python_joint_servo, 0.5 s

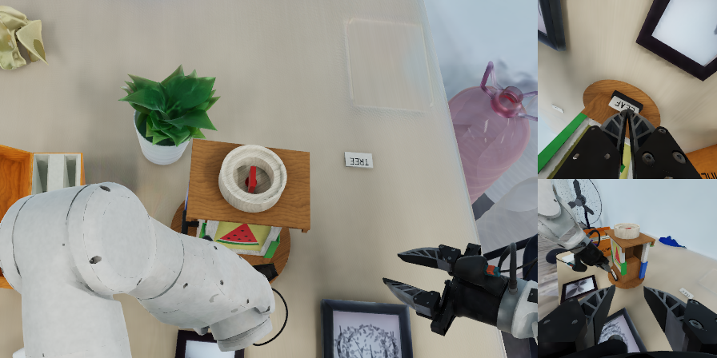R joints -138 -31 134 -128 47 26 46, 337 -218 233, 50 71 -50, 82 -57 0, 45. L joints 155 82 -124 -115 -13 32 -21, 392 14 75, 44 -12 -89, -27 92 -26, 0. Camera 11 193 1170, 45 -21 -87, -9 -98 19
right.servo_j([-2.412, -0.546, 2.339, -2.228, 0.818, 0.448, 0.801])
right.gripper.move(0.045)
left.servo_j([2.700, 1.439, -2.173, -2.004, -0.222, 0.550, -0.366])
left.gripper.move(0.000)

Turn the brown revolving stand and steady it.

right.gripper.move(0.046)
left.servo_j([2.800, 1.232, -2.261, -2.016, -0.389, 0.599, -0.274])
